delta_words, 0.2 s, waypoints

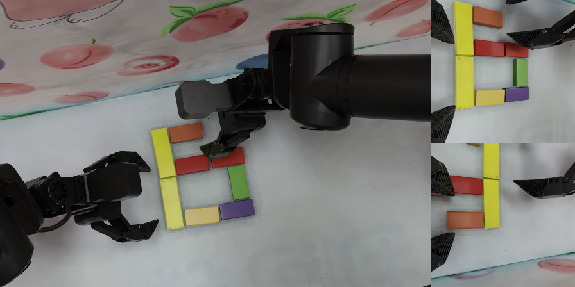R -26 965 212, -46 89 -8, -18 0 98, 54. L -104 966 98, 57 81 10, 18 -1 -98, 85. Camera 1011, 0 98 19, 100 0 0

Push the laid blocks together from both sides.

R right 26 up 6 near 21 tipleft 2 open 13 L right 0 tipaway 0 open 1
